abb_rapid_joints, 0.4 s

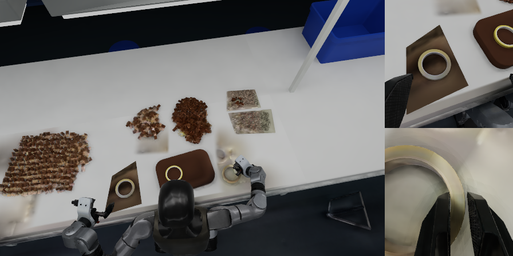R joints -25 -64 27 33 35 11 50, 291 -290 20, 46 40 -79, 65 -76 -1, 13. L joints 55 48 110 -30 -43 75 -89, 88 315 272, 75 -25 -62, -21 -97 14, 82. Camera -115 -48 1217, 49 -1 -87, -4 -100 -1
T_ROB_R: MoveAbsJ [-24.9,-63.8,27.0,33.1,35.0,10.9,49.5], vmax, fine, tool0;
T_ROB_R: g_MoveTo 13.1;
T_ROB_L: MoveAbsJ [54.7,48.2,109.7,-29.8,-42.7,75.1,-89.2], vmax, fine, tool0;
T_ROB_L: g_MoveTo 82.2;

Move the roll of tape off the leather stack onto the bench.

T_ROB_R: MoveAbsJ [-24.9,-63.7,27.1,33.6,35.0,10.5,49.8], vmax, fine, tool0;
T_ROB_R: g_MoveTo 0.0;
T_ROB_L: MoveAbsJ [54.2,48.3,109.4,-30.3,-42.9,75.3,-88.9], vmax, fine, tool0;
T_ROB_L: g_MoveTo 78.5;
